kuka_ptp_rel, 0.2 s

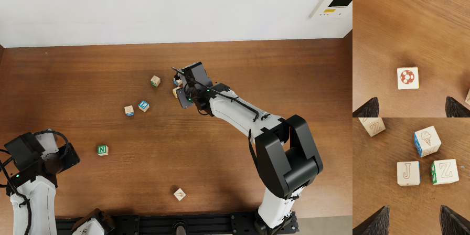R joints 26 113 78 -19 1 2, 448 -23 88, 52 24 -82, 41 -91 0, 45. L joints 34 65 36 -33 2 7, 221 391 98, 40 22 -89, 45 -89 -1, 63. Camera 69 30 787, 37 -2 -93, -3 -100 1

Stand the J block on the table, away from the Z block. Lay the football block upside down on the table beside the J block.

R: PTP_REL {A1 -0.08, A2 1.08, A3 0.51, A4 0.67, A5 -0.21, A6 -0.33}
R: GRIP(44.6)
L: PTP_REL {A1 0.66, A2 0.98, A3 -0.58, A4 1.54, A5 0.42, A6 0.14}
L: GRIP(62.2)
